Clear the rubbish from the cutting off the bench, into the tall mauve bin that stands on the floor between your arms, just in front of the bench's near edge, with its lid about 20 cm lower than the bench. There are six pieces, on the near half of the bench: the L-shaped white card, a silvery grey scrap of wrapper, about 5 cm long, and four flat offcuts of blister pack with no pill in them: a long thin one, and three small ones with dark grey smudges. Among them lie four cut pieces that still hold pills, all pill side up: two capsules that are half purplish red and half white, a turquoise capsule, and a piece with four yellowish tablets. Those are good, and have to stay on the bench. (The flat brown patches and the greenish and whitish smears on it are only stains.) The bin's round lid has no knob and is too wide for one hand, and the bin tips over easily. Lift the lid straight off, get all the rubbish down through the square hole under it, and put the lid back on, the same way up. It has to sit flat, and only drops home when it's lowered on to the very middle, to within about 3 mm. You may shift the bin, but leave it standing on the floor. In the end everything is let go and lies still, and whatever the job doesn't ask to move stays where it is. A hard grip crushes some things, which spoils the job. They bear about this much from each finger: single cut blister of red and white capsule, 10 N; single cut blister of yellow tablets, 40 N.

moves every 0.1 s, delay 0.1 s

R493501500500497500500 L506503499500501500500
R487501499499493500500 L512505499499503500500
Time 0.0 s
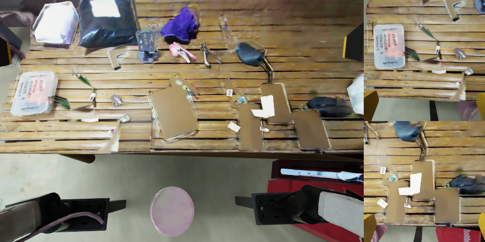C567 R588562315499587549600500502094 L410562308499588548600499504094

R476502498499488500500 L521510497499505500500
R469503497499484500500 L527512496499506500500
R463504496499480500500 L530513494500506500500
R461504494499477500500 L531513493500506501500
R460503492499477500500 L530514492500506501500
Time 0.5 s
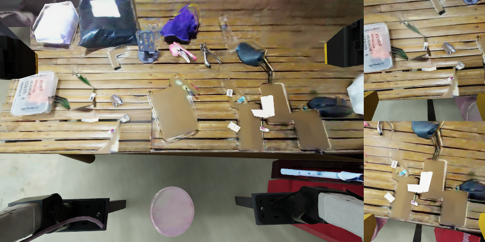C567 R578563314491588546598500518094 L421567308505589545600498494094

R460503491499477500500 L529515491500505501500
R461505489499478500500 L527516491500504501500
R462506488499479500500 L527517489499504501500
R463507486499479500500 L526518488499504501500
R463507485500479500500 L526518488500504501500
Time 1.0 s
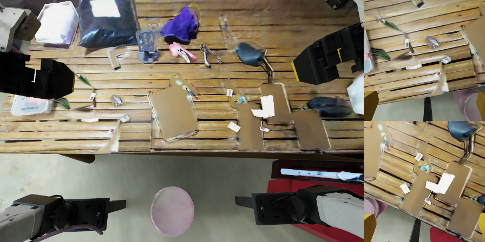C567 R562566311480590539589500545094 L434574304509590543598498482094

R464508483501478500500 L525519487500505500500
R464507482502478500500 L524519485500505500500
R465507481502478501500 L523520484500505501500
R466508480502478501500 L523520483500505501500
R468510478502478501500 L522521483500504501500
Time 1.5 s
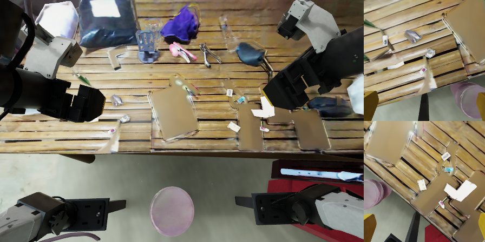C567 R548572304472592529574501568094 L446583299514591539596498470094

R468511477502477501500 L521522482500504501500
R470512475502478501500 L520523481500504501500
R471513475501478501500 L519523481500505501500
R472516473501478501500 L518523480500505501500
R473517472501478501500 L517523479500505501500
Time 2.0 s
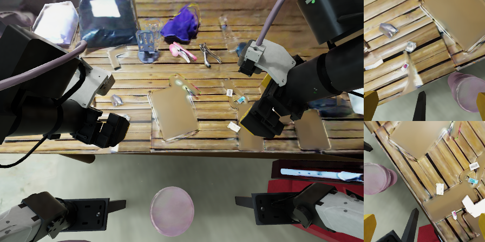C567 R536580295467593519552501585094 L457593291517592536591499460094

R475520470501478501500 L516524478500505501500
R477520470502479502500 L516524478500504501500
R485512479502485502500 L509516486
R486513479501485502500 L507517486501501500500
R484516478501483502500 L509520484501503500500
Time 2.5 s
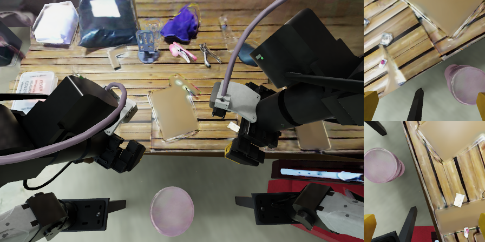C567 R528590285465593510530501595094 L465602283519593532587499451094

R487513480501486502500 L506517486
R488515479501486502500 L506518485500503501500
R487519478501485502500 L509521483501504500500
R487526473501483502500 L510527476500506501500
R487528472501482501500 L509529474500505501500
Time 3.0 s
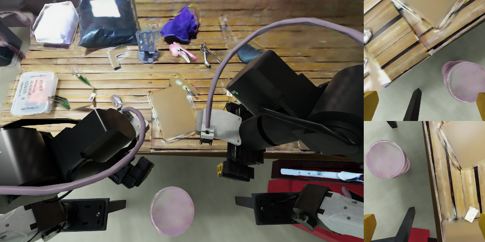C567 R523599277465594503512501599094 L470610275522593529582499443094

R489529473500483501500 L507529475500505501500
R489529474500483502500 L506530475500505501500
R491532475500484501500 L504531475500505502500
R492534474500484501500 L503533475500505503500
R494536475499485500500 L501534475500505503500
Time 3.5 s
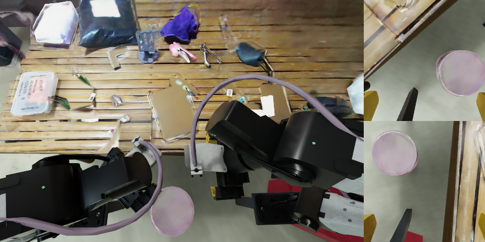C567 R518613267465594497492500600094 L475622264525593525575498433094

R495538476499486499500 L500534476500505503500
R497527483499489499500 L498524484501502502500
R498527483499490499500 L496524485501502503500
R496530484500490501500 L497527483501503502500
R498527484499491500500 L496524485501502502500
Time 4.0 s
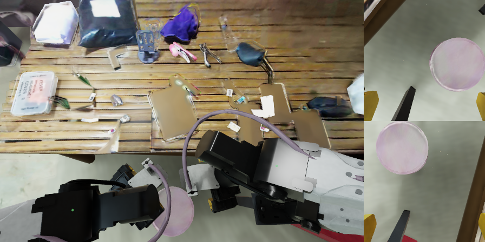C567 R516627261466594493479500598094 L477633254526594522568498427094

R501530484499491499500 L493527484500503503500
R497532485499490500500 L496528483501504502500
R499527486499492499500 L494525486501503503500
R502528487499492498500 L491526486501503504500
R498527488499493501500 L493528484501503502500
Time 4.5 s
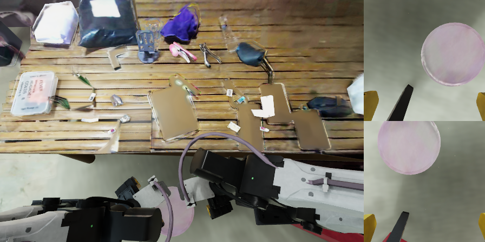C567 R516640256469594490470500595094 L477643246526595519562498422094

R499531488499493500500 L492531483501504502500
R502532487499493499500 L488531484501503503500
R502529488499493499500 L489528487501503503500
R502527489499494499500 L489526488502503503500
R502526491499494499500 L489524490502502503500
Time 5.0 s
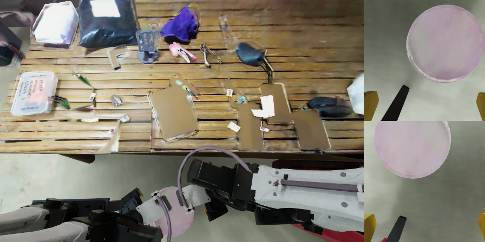C567 R515652253469594488464500593094 L477654238527595515555498417094

R502525492499495499500 L489523492502502502500
R502524492499495499500 L490522493502501502500
R502523492499495500500 L489522494502502502500
R502523493499495500500 L489521495502502502500
R502523493499496499500 L489521496502502502500
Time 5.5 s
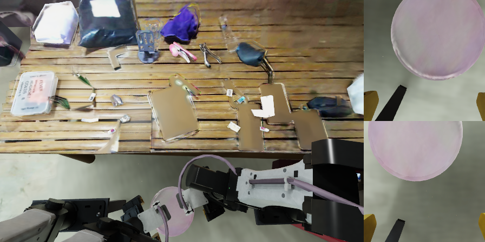C567 R515662251470594488461500592094 L475664233527595513551498414094

R502522492499496499500 L488520496502502503500
R501521493499496500500 L489520496502502503500
R501520494499496500500 L490519496502501502500
R501519494499496500500 L492517496502501501500
R500514494499496500500 L494512498
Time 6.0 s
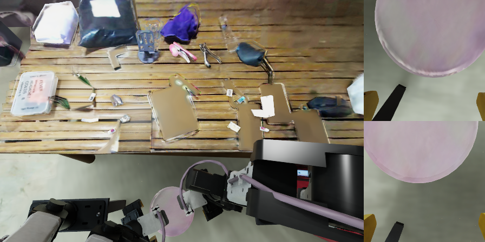C567 R516672250471595487460500592094 L473672229525596512547499412094

R498510495499497501500 L496510499502500500500
R496508496499497502500 L498508499
R495508496499497502500 L498508499502501500500
R496508496499497501500 L499508500
R494507496499497501500 L500508499
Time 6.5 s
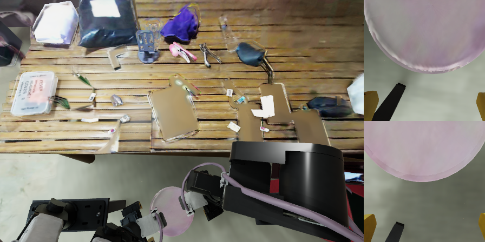C567 R518676249472595486459501591094 L471676228524596512545499411094

R492507496499497502500 L499508499
R490504497500497503500 L500505500
R490502498500497503500 L499502502
R490500498500497503500 L501500502
R490500499500497503500 L501500502
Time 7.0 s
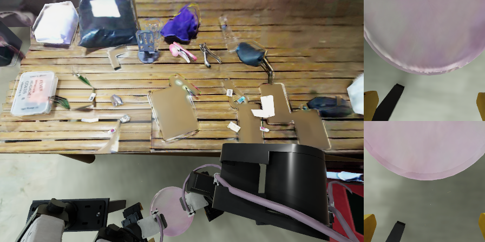C567 R519679249473595486459502591094 L471678227524596511545499411094

R490499499500497503500 L501500502
R489499499500497503500 L501500502
R492499499499498503500 L500500502
R495500498
R499500498
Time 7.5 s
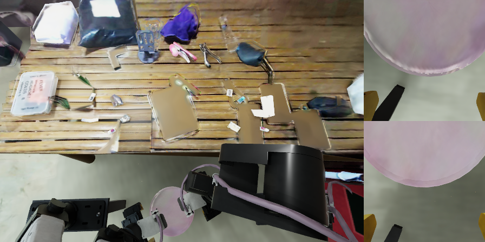C567 R516679249471595486457501590094 L472678227525596513545500411094

hold
hold
hold
hold
R498503500 L500503500
R497507499 L500506500
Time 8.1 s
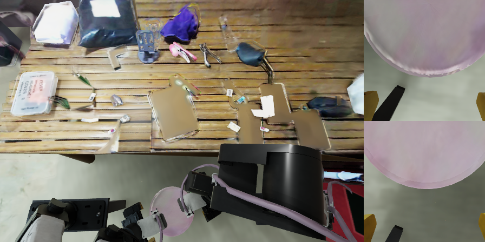C567 R516679248471594485456501590094 L472678227526596513545500411094

R494513497 L501510500
R494518495 L503513499
R493520495 L504516499
R495519496 L503517500
R497514498500503499500 L502512500
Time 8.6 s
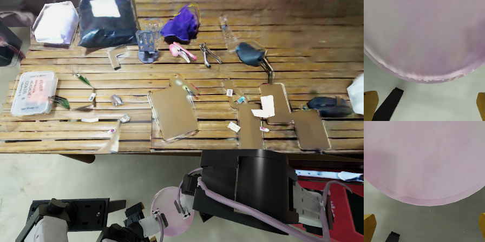C567 R513685247470594484454501589094 L472683227526596513545500411094

R498510499501503499500 L503511500
R499508500501503498500 L504510500
R499507500501503498500 L504510500
R500505501501503499500 L502506501
R503503502501503498500 L503506500
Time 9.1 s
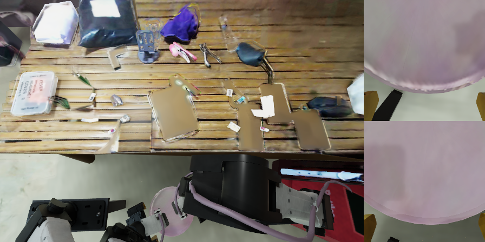C567 R511688246470594483454501589094 L472688227525596513545500411094

R503502502501503498500 L504506500
R503502502501503499500 L503505500
R503502502501503499500 L502503500
R504502502501502498500 L502501500
R503501501 L502501500
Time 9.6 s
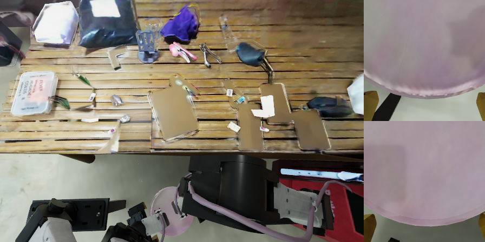C567 R511689246470594484455501589094 L473690227525596513545500411094

R501501500501501499495 L503500501500501500495
R500500499500501499495 L504500502500501500495
R499500499500500499490 L505500502500501500490
R497500499500500500490 L505500502500501500490
R496499499500500501490 L504500502500501500490
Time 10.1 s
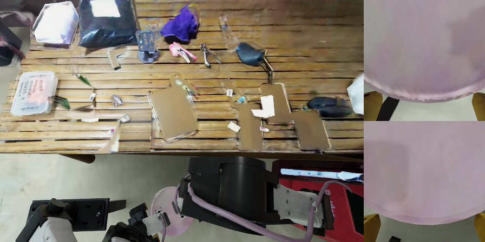C567 R511689246471595485456501590083 L474690227526596513545500411084

R496499499500500501490 L503500502500501501490
R496499499500500500490 L502500501500501501490
R496499498499499501490 L503500500500501500490
R495499498499499501490 L504499500500501499490
R494498498499499502490 L504499501500501499490
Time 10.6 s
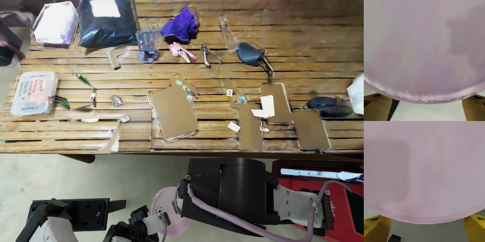C567 R512690246473595487457500590065 L473690227524596513545500411065

R493498497498499502490 L505499501500500499490
R493498497498498502490 L505499502500500499490
R492497497498498503490 L506498502501500498490
R492497497498498503490 L506498502501500497490
R491497497498499503490 L507498502502499497490
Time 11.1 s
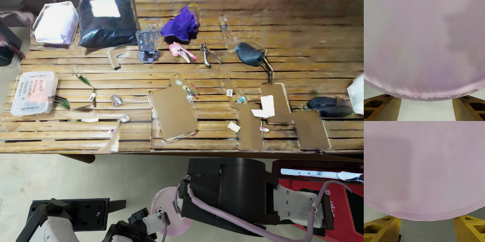C567 R513690246474596487458500591046 L472691227522597511544500410047

R491497497498499503490 L507498502502499497490
R491497497498499503490 L507498503502499497490
R491497497498499503490 L507498503502498497490
R491497496498499504492 L507498503503498497491
R491497496498498504500 L507498503502498497495
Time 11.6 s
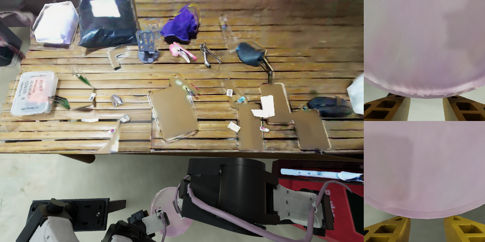C567 R513690247475596488458500591028 L472691227522597510543500410029

R490496496497498504500 L508498503502498496500
R490496496497499504500 L508498503502498496500
R490496496497498504500 L508498503502498497500
R490496496497498504500 L507498503502498497500
R490496496497498504500 L508498503502498496500
R490496496497498504500 L508498503502498496500
R490496496497498504500 L507498503502498497500
R490496496497498504500 L507498503502498497500
R490496496497498504500 L508498503502498496500
R490496496497498504500 L508498503502498496500
R490496496497498504500 L507498503502498497500
R490496496497498504500 L507498503502498497500
R490496496497498504500 L508498503502498496500
R490496496497498504500 L508498503502498496500
R490496496497498504500 L507498503502498497500
R490496496497498504500 L507498503502498497500
R490496496497498504500 L508498503502498496500
R490493496497498504500 L508494503502498496500
R490490496497498504500 L507490503502498497500
R490484496497498504500 L508483503502498496500
R490478496498498504500 L510477502502498496500
R488471497498499505500 L509472502502498496500
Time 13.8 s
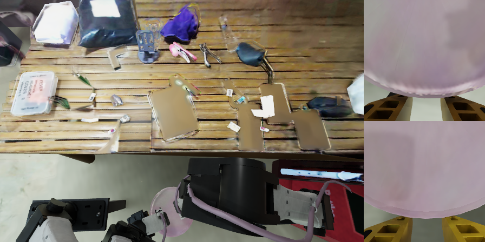C567 R514690246476596487458501591026 L472689227521597511543501410026

R487466497498499506500 L508470502501498496500
R487472497498499506500 L509478502501498495500
R487480497498499506500 L509486501501498495500
R488486497498499506500 L507493502502498496500
R488487497498499506500 L507493502502498497500
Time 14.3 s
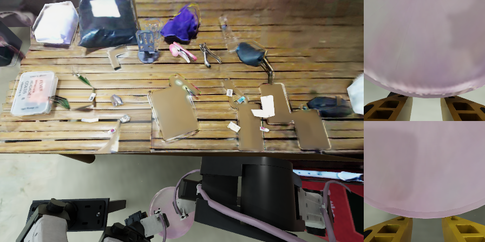C567 R514684246477596487458502591026 L472682227522597511543501410026

R488487497498499506500 L507493502502498497500
R488487497498499506500 L508493502501498496500
R489489497498499506500 L508494501501499496500
R489489497498499505500 L508495501501499496500
R489490497498498505500 L508495501501499496500
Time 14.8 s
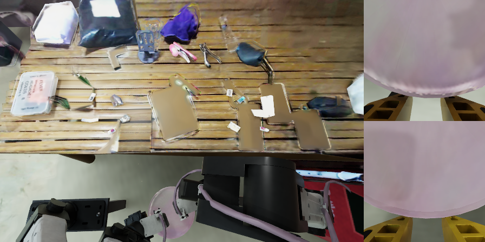C567 R514684246476596487458501591025 L472682227521597512543502410026

R489490497498499505500 L508495501501498496500
R489490497498499505500 L508495501501498496500
R489490497498499505500 L508495501501499496500
R489490497498499505500 L508495501501499496500
R489490497498499505500 L508495501501499496500
R489490497498499505500 L508495501501498496500
R489490497498499505500 L507495501501498496500
R489479497498498505500 L508484501501499496500
R489468497498499505500 L508473501501499496500
R488450497498499506500 L508455501501499496500
R489440497498499506500 L509444501501499495500
R489432497498499507500 L510436500500499494500
R489429497498499507500 L511433499500499493500
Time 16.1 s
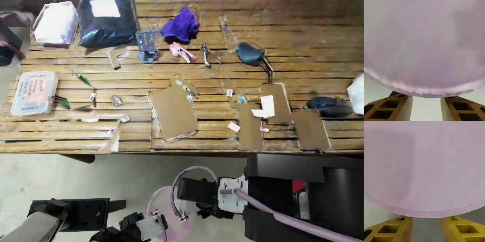C567 R513668246477596487458502591025 L471667228519597513543503410026

R489428497499499506500 L513432498499499493500
R488429499499499506500 L516431496498499493500
R485431506501500506500 L515434499498499495500
R484433512501500507500 L514437505498500495500
R483447519501500507500 L514452511498500495500
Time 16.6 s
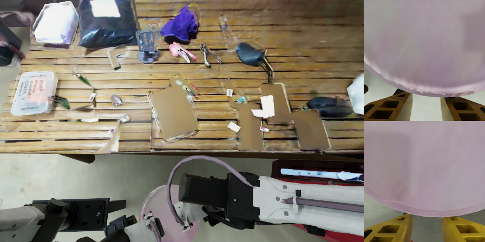C567 R515641246478596485458505590025 L471640230520597515544504411026

R483460523501498508500 L514465514497501495500
R485472523501496508500 L513477517498501496500
R486477521500495508500 L513482519499502497500
R487481519499494507500 L513485518499503497500
R487484518499494507500 L513487517499503496500
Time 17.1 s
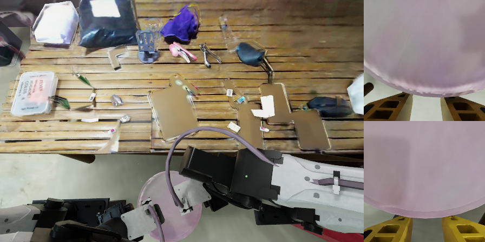C567 R514631256477596488461502592025 L472630238521597514547503412026

R488488517498494507500 L514488516499504496500
R490491516497495505500 L515489516498504495500
R491493516496495504500 L515490516498504495500
R492496515496495503500 L517490515497504494500
R494498515496495503500 L518490514497504494500
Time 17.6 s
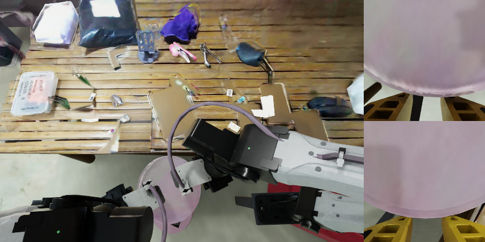C567 R513627266473596490461499592025 L471629247518597516548505412026

R494499515496495503500 L519490514496505494500
R495499515496495502500 L519490514496505494500
R496500516495495502500 L520491514495506494500
R497501517495495502500 L521491515495506494500
R497501517495495502500 L522491516495506493500
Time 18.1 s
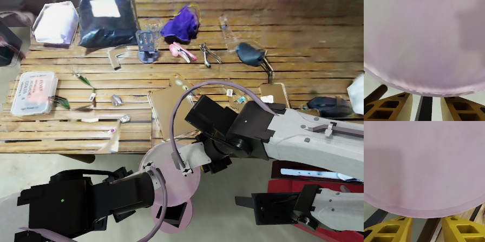C567 R513627276472595490461498592025 L471629257518597517549507413026

R498502518495495501500 L522492516494507493500
R498502518495495501500 L522492516494507493500
R498503520495495501500 L523493518494507493500
R499505520495495501500 L524494519493507492500
R499508522495495501500 L524496521493507492500
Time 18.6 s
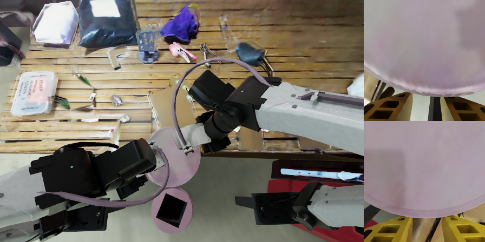C567 R514626288472595490460498592025 L471629269516597519550508414026

R500510523495495501500 L525499522493508491500
R500514522494495501500 L526502521493508491500
R500517520494495501500 L526505519493509491500
R501521518494496501500 L525508517492509491500
R501523517494496501500 L524511516492508490500
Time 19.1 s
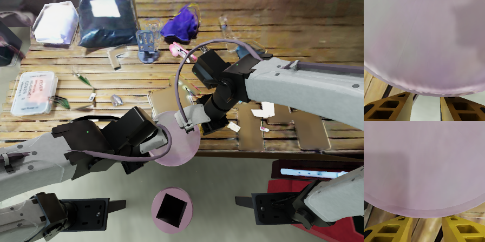C567 R514629302471595490460497592025 L472632283515597519550509414026

R502525518494496501500 L524513516492508490500
R502526518495495500500 L523514514492508490500
R502521509495496500500 L522508505492508490500
R502519507495496500500 L522507503492507491500
R503519507495496500500 L522508503492507491500
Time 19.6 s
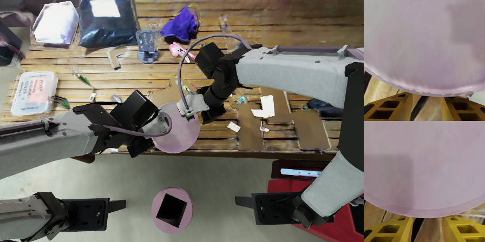C567 R515635312470595489459498591025 L472638293516597518549508413026

R504519505495497499500 L522507501493506490500
R505516498495497499500 L520503494493506490500
R506513494495497498500 L518500489492506490500
R510511495496498498500 L513500486492505491500
R514511497496498498500 L510500483492505491500
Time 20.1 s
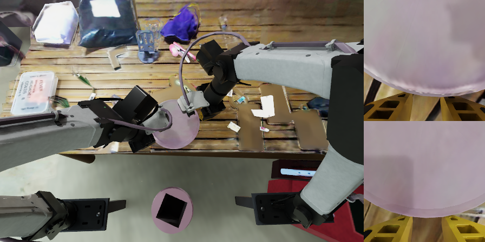C567 R515637316469594488458498591025 L473639297517597519548509413026

R515511497495499497500 L510500482492505491500
R516511497496499496500 L508500480492505491500
R517511497496499496500 L505500478491505492500
R519511499496499495500 L502502476490505493500
R521511500497500494500 L502504475490505494500
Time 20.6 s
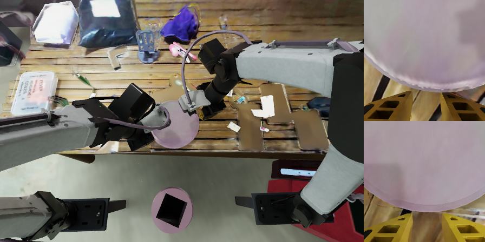C567 R515636316465593486456497590025 L473637298520596521548509413026

R522510501497500493500 L501505473489505494500
R522510500497500493500 L500504472489505495500
R521510500497500493500 L501504473489505495500
R519511499498501493500 L503506474489505495500
R517511498498501493500 L504508475489505495500
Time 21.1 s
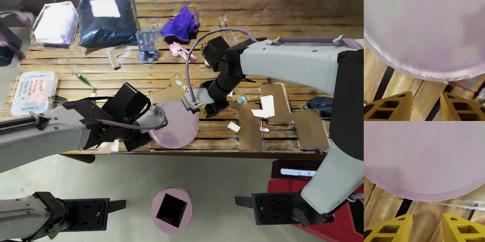C567 R517635317465592486455497589025 L471636297520596521548509413026

R517511498497501493500 L505508475489505495500
R517512497497501493500 L505508475489505495500
R517512498498501493500 L505507475489505495500
R515511498498501493500 L506506479490504495500
R512511497498500494500 L508502485493503494500
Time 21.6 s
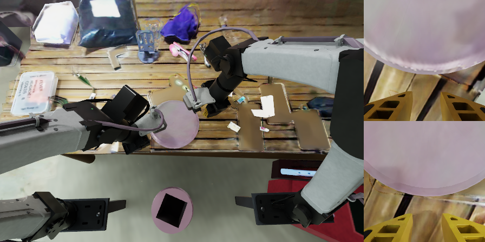C567 R518636317466593486456498590025 L470638294521596517546505412026

R508509497498500496500 L508500490495502495500
R505506498 L506500493497502497500
R503503498 L504500496
R501502498 L502500498
R501502497
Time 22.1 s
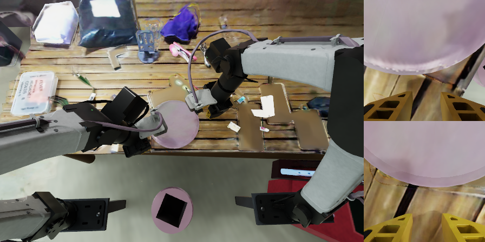C567 R520638317470594485456500590025 L472638291525596512545499411026

R501501497
R501501497
R501501498
R500501498
hold
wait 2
